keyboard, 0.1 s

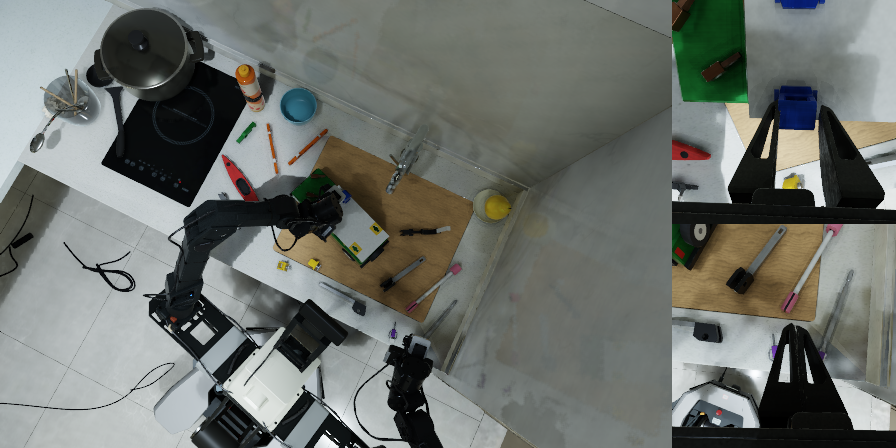R 197 1257 -91, 25 70 66, 93 0 -36, 0. L -28 1310 231, 27 93 27, 69 1 -73, 24. Camera 1458, 1 99 16, 100 -1 0

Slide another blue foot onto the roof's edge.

L> r1 s1 x24
